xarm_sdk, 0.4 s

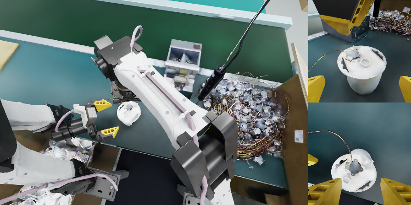R 294 137 120, 7 8 -99, 34 -94 -5, 49. L 227 197 73, 58 -80 -17, -81 -59 3, 94. Camera 91 1 596, 40 10 -91, 23 -97 -1
right.set_servo_cartesian([293.6, 136.5, 119.7, -177.2, -5.1, 19.8])
right.set_gripper_position(439)
left.set_servo_cartesian([226.8, 197.2, 73.1, 170.3, -80.4, -44.4])
left.set_gripper_position(850)

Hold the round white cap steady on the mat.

right.set_servo_cartesian([293.7, 137.1, 119.7, -177.1, -5.1, 19.6])
right.set_gripper_position(436)
left.set_servo_cartesian([229.0, 197.9, 74.3, 176.2, -80.9, -50.6])
